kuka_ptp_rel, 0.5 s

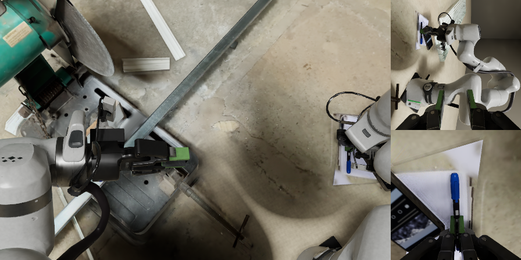R joints 35 -45 -103 -156 -78 136 -136, 226 -496 25, 1 0 -100, 66 75 0, 7. L joints -16 -1 15 -133 -64 81 48, 365 -37 338, -43 -88 -22, -8 -21 97, 37. Camera 184 43 1000, 30 -19 -93, -53 -85 0

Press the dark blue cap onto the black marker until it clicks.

R: PTP_REL {A1 0.94, A2 -0.25, A3 -1.40, A4 0.11, A5 -1.26, A6 0.34, A7 0.77}
R: GRIP(0.0)
L: GRIP(37.6)
